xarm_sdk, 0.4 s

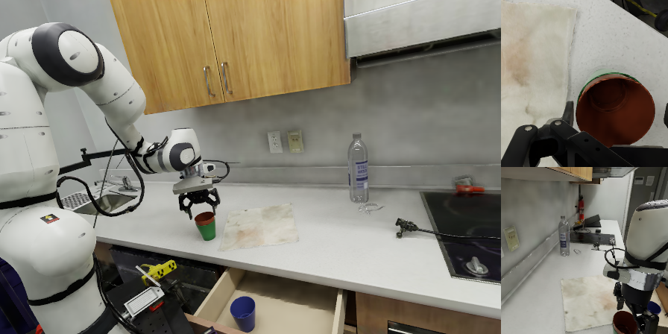R 398 272 97, -3 0 -100, -86 51 2, 88. Camera 125 -570 542, 50 81 -31, 81 -57 -17
arm.set_servo_cartesian([398.0, 271.9, 97.1, 178.7, -0.8, -120.5])
arm.set_gripper_position(850)

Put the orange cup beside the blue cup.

arm.set_servo_cartesian([403.4, 272.6, 91.8, 179.9, -0.3, -120.0])
